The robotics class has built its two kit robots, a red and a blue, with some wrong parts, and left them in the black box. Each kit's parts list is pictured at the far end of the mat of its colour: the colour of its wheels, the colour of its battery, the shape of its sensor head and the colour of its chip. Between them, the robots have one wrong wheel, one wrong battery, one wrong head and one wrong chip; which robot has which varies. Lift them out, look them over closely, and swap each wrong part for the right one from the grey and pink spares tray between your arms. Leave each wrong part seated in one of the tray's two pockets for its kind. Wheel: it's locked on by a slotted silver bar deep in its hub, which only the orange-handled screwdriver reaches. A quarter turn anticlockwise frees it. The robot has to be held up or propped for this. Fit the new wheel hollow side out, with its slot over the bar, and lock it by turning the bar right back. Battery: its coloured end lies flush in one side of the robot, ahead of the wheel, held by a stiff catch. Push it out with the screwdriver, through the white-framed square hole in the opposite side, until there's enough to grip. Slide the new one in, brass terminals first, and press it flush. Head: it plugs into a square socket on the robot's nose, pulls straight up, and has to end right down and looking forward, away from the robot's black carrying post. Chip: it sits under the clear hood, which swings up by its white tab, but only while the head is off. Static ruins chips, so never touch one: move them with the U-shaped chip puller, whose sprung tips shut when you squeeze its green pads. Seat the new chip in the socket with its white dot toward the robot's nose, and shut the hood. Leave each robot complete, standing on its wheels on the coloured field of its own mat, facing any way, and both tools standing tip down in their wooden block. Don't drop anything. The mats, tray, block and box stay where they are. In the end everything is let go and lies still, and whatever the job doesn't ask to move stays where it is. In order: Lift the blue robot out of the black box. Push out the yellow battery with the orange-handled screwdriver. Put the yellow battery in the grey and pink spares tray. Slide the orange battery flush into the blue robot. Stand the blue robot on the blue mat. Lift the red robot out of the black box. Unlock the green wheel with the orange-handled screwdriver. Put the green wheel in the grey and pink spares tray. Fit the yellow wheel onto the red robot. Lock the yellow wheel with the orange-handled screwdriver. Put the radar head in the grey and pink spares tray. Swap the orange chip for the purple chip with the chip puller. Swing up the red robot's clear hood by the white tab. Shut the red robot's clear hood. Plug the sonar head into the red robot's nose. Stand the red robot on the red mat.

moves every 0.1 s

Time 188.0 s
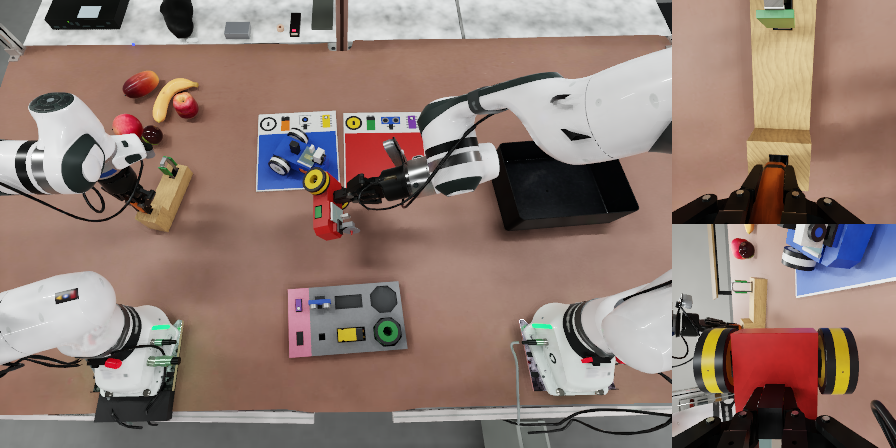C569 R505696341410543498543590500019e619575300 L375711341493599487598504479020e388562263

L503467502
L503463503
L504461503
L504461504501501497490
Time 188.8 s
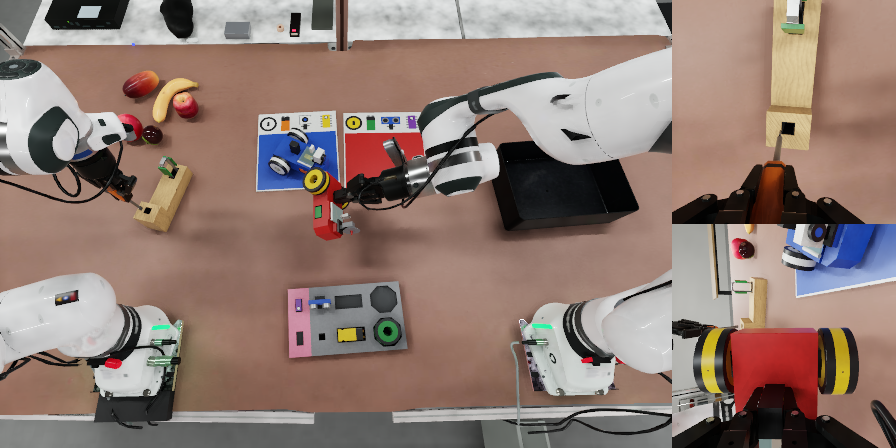C569 R505696341410543498543590500019e619575300 L373693340490599487598507480020e393564246

L524464509500494493490
L539464513500487491490
L562468519499475488490
L580472525499465487490
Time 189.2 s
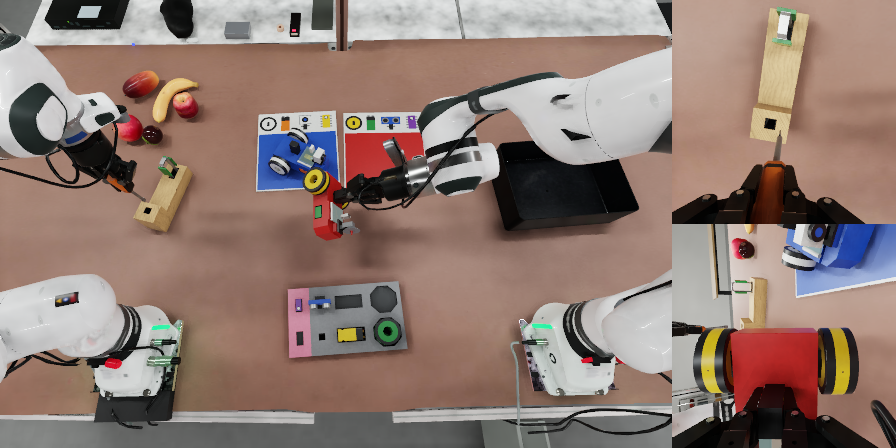C569 R505696341410543498543590500019e619575300 L380682341496599487600503492020e394566240

L592476528497459486490
L597478529496456486490
L598480529495455485490
L598480529493454484490
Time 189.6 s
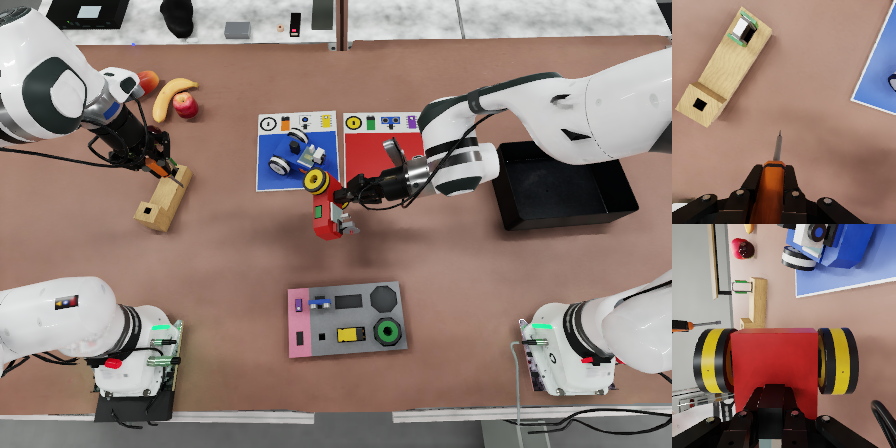C569 R505696341410543498543590500019e619575300 L406675347513599490593492536020e394566240

L598479524491455483490
L599478521490455483490
L599477515488456483490
L599476509486456483490
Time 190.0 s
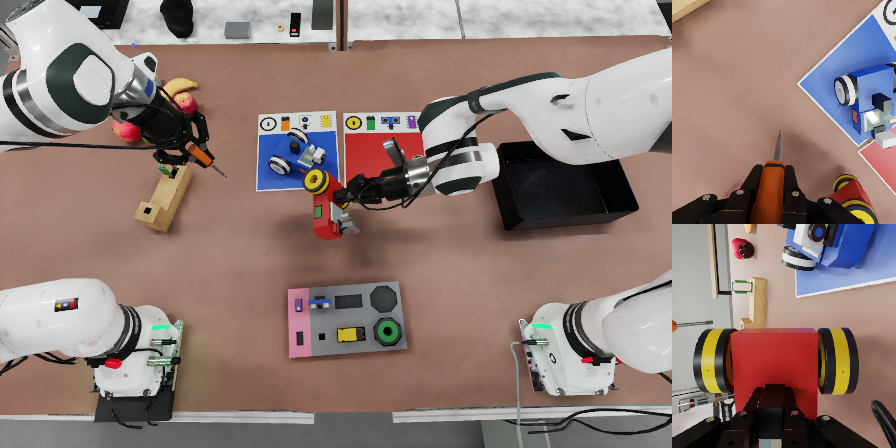C569 R505696341410543498543590500019e619575300 L436667350532594494560485579020e395566241

L598474502484457482490
L596473498483458481490
L586475497485462483490
L577476497486466484490
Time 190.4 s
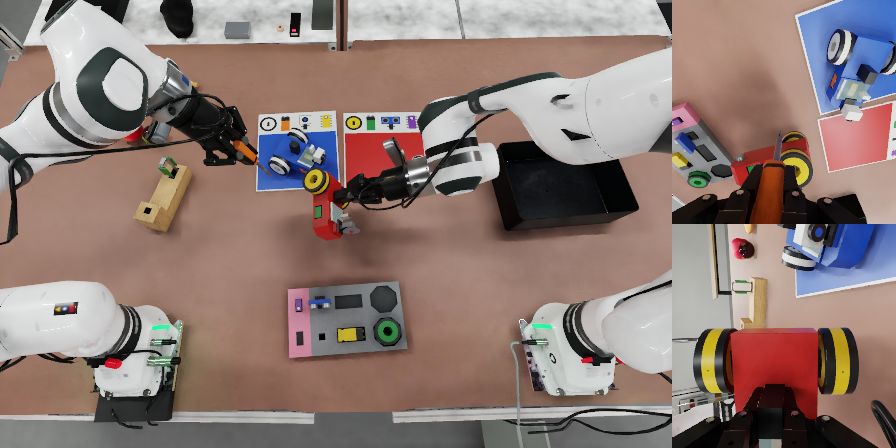C569 R505696341410543498543590500019e619575300 L462661348548588497521492598020e396567239

L562485499489473487490
L552492500491479489490
L537501503495487492490
L528507505496492494490
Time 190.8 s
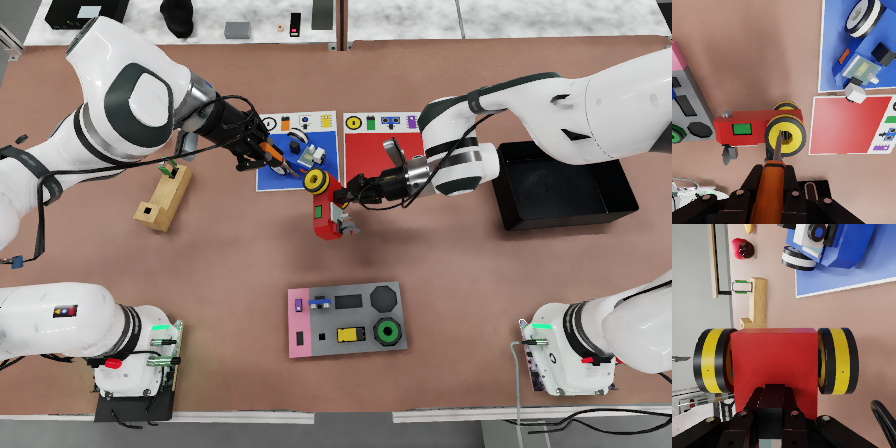C569 R505696341410543498543590500019e619575300 L475659346554584501501498600020e396567238

L519507506497495495490
L515505507497497495490
L513502507497497495490
L512500507498498495490
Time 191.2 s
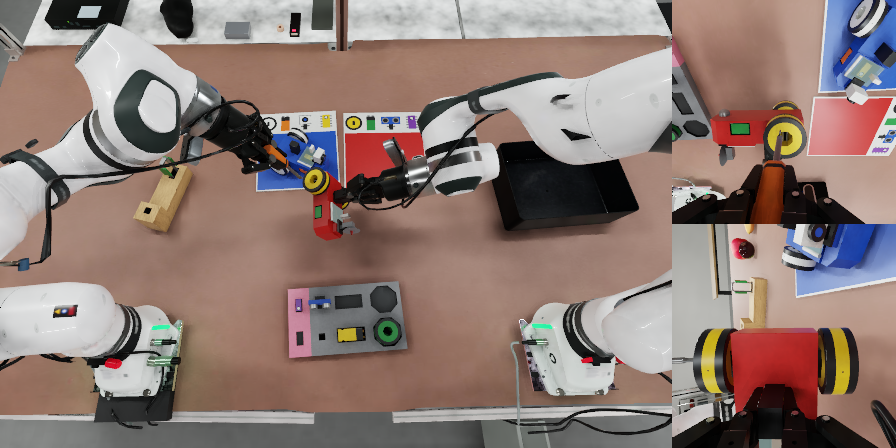C569 R505696341410543498543590500019e619575300 L476661346554584502500498600020e397567239

L512500507498498495490
L512499507498498495490
L511500505498499496490
L509499504498500497490
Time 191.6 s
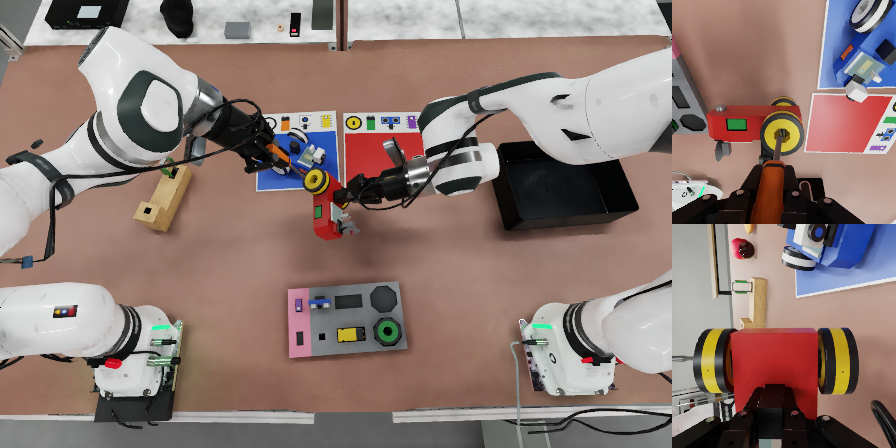C569 R505696341410543498543590500019e619575300 L478661347556583502498499600020e396566240

L507498503
L504497503
L502497502
L499497500
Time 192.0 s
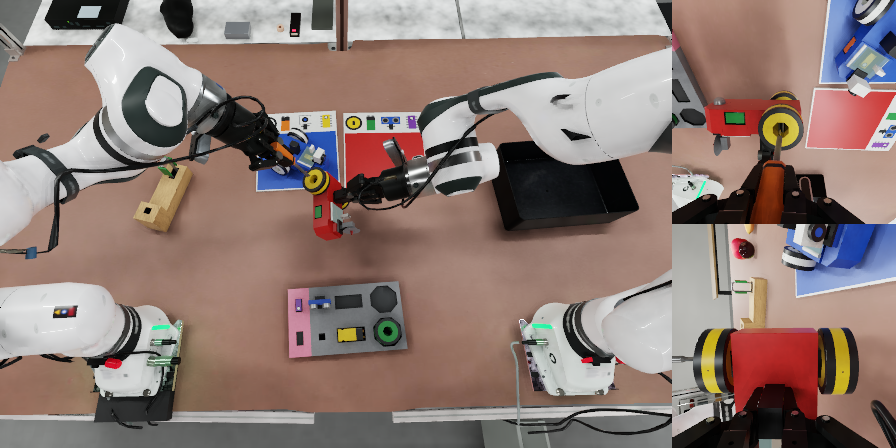C569 R505696341410543498543590500019e619575300 L480661348558582501498501600020e396565244

L498498500
L497499499
L498499498
L498500498
L498500498
L497500498
L497500499
L497500499
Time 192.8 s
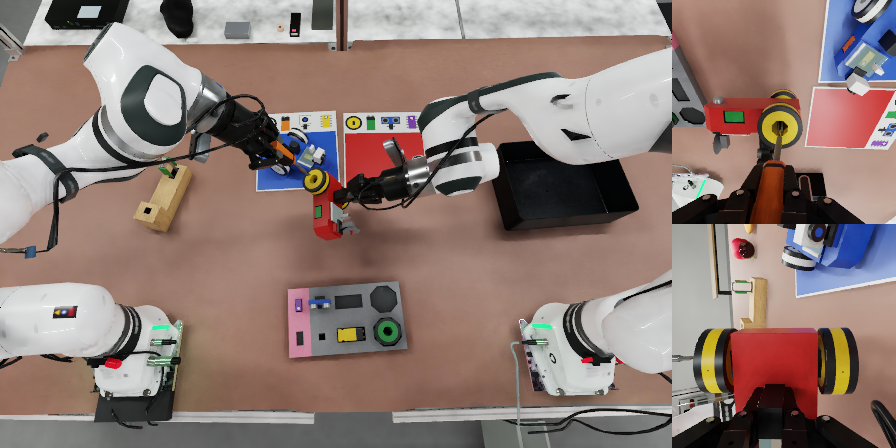C569 R505696341410543498543590500019e619575300 L480661348558581501498501600020e396565244

L500504498500500499490
L502509498499499497490
L504512498499499497490
L505516499
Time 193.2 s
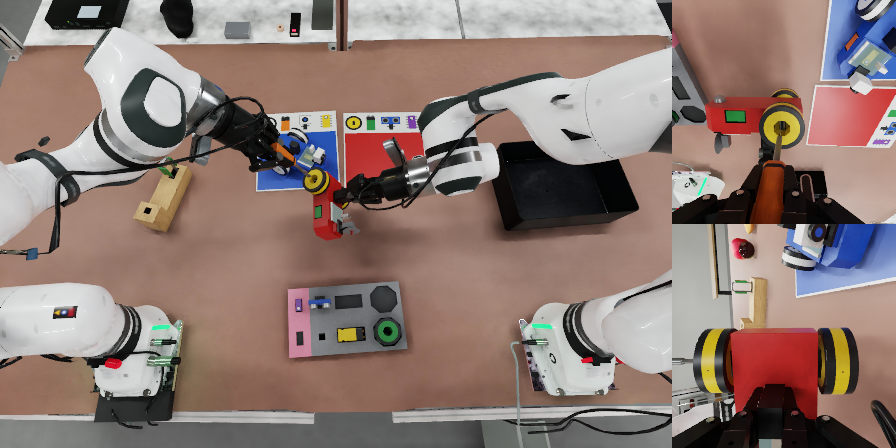C569 R505696341410543498543590500019e619575300 L480662347560580500498501600020e396565244

L507516501
L509517502
L509514502
L508512502
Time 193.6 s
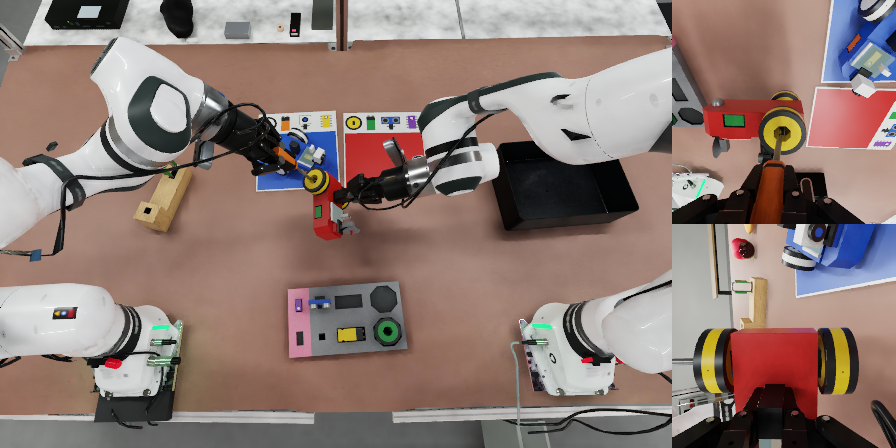C569 R505696341410543498543590500019e619575300 L481665347560580501498501600020e396565245

L506509502
L505507502
L505506502
L505505502
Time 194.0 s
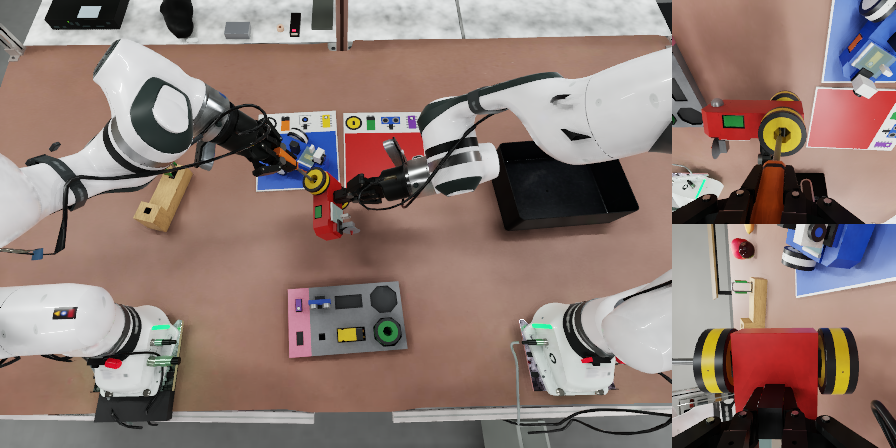C569 R505696341410543498543590500019e619575300 L481665347560580501497501600020e396565246

L505505502
L504504502
L502502502
L502499502
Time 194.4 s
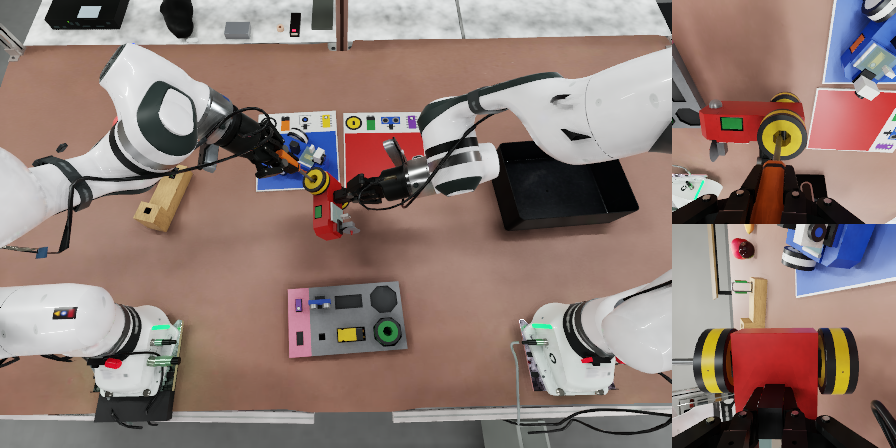C569 R505696341410543498543590500019e619575300 L482667347560580500497501600020e396564248

L501497502
L501497502
L500497501
L500499501
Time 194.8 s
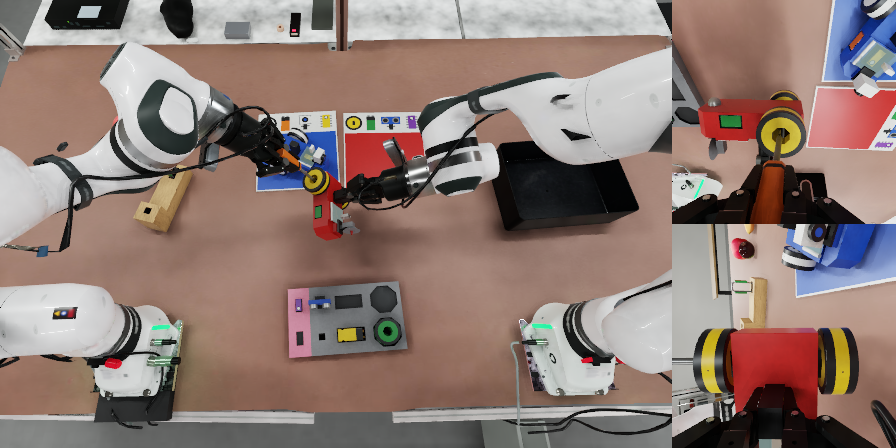C569 R505696341410543498543590500019e619575300 L483667347560580501497501600020e396564248

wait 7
L501501499
L501502499
L501502500
L502503500
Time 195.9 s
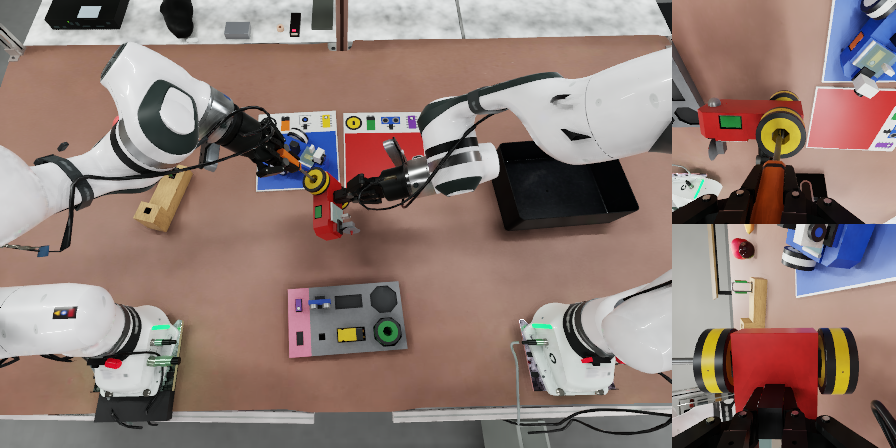C569 R505696341410543498543590500019e619575300 L483667347560580500497501600020e396564248

L502503501
L502503501
L502502502
L502502503
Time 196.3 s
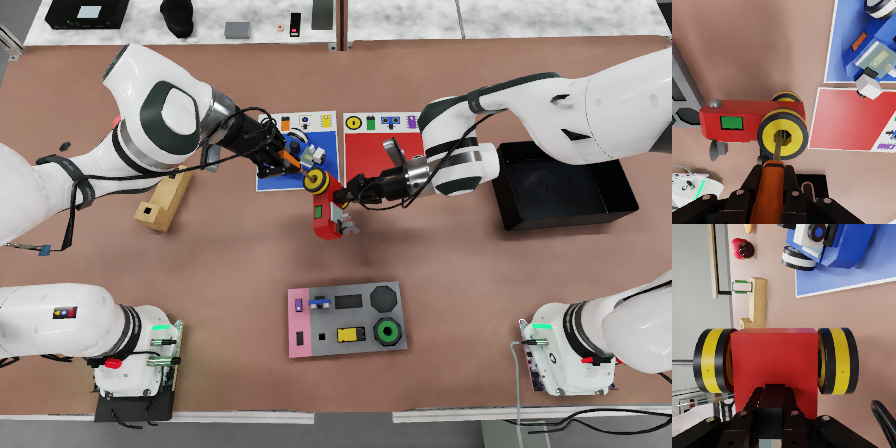C569 R505696341410543498543590500019e619575300 L483668347560580500498502600020e396564249

L501502503
L501502504
L501502504
L501502504
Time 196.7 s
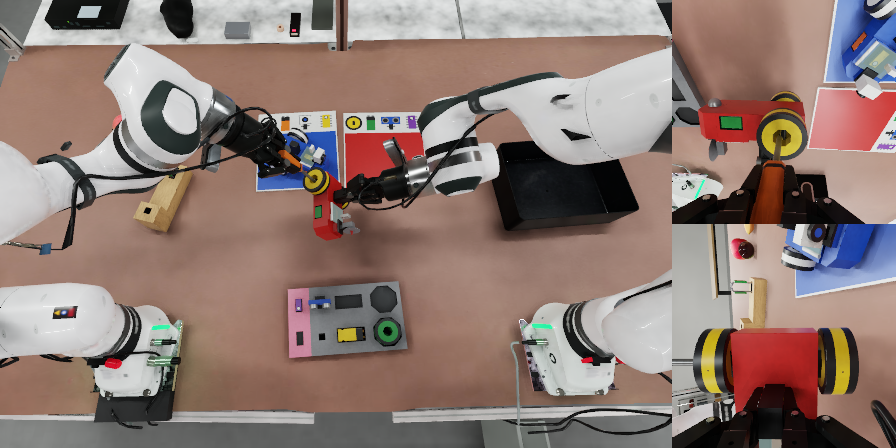C569 R506696341410543498543590500019e619575300 L483668347560580500497502600020e396564249

L502503503
L502503501
L502503501
L501502500
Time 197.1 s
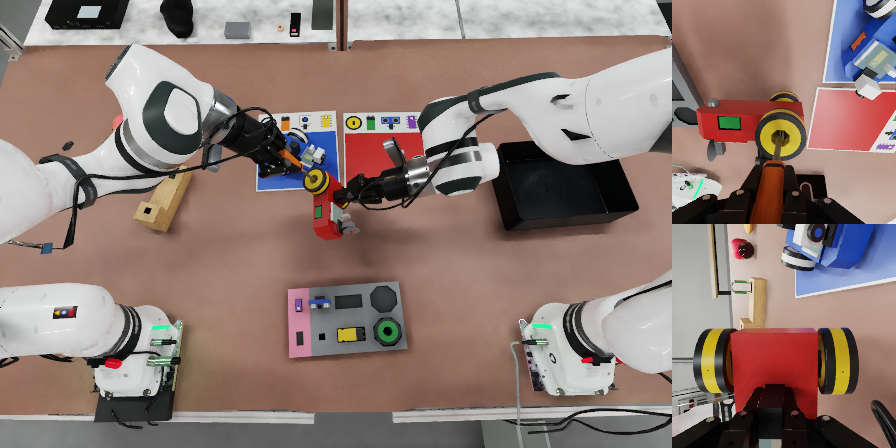C569 R506696341410543498543590500019e619575300 L483668347560580500497502600020e396564250

L501502500
L501502500
L501502500
L501502501
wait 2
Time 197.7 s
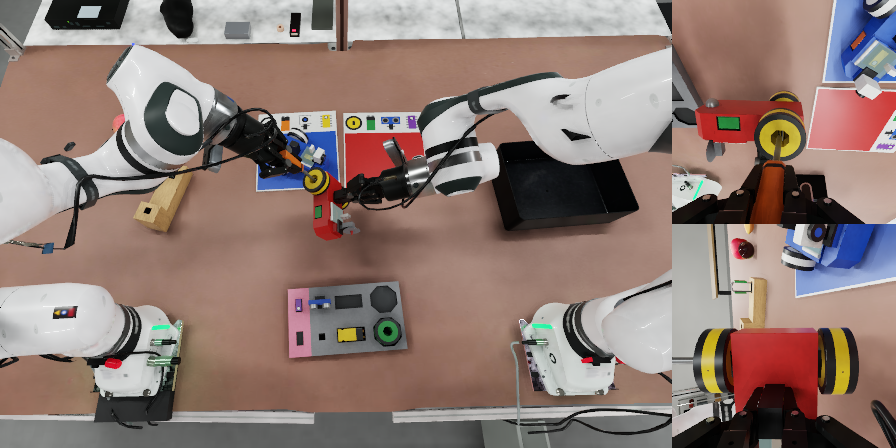C569 R505696341410543498543590500019e619575300 L484669347560580500497502600020e396564250

hold
hold
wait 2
L500500499503506499490
L500500499506511499490
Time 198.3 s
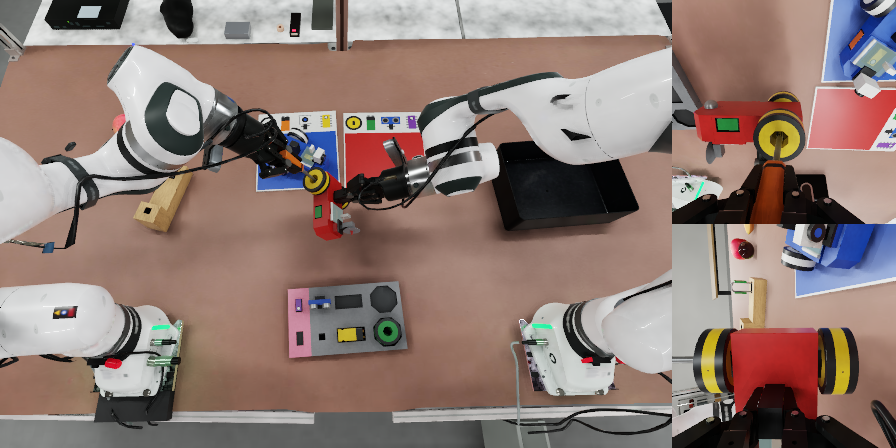C569 R506696341410543498543590500019e619575300 L484669348560580500500499600020e396564251

L500500499511522499490
L499501499514530499490
L499501499517536499490
R499499498 L499501499518540500490
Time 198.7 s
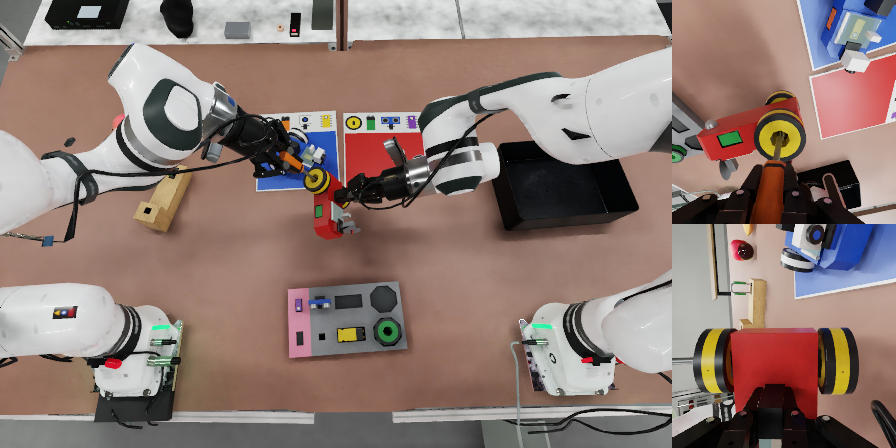C569 R506696342410543498543590500019e619575300 L484669347561579497528483594020e395564253

R499499498 L499500499519542501490
R499499498 L499500499519542502490
R499499498 L499500499520542502490
R499499498 L499500498520542502490
